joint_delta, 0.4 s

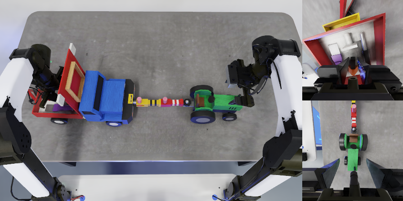R joints -5 101 97 -84 -17 -93, 333 -289 170, 1 27 -96, 100 -5 0, 80. L joints 6 110 91 -69 4 -66, 365 329 88, -1 -6 -100, 95 -31 1, 24. Camera 9 -5 835, 41 -1 -91, -1 -100 1

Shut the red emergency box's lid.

R500500500500500500501 L500493589406497505499
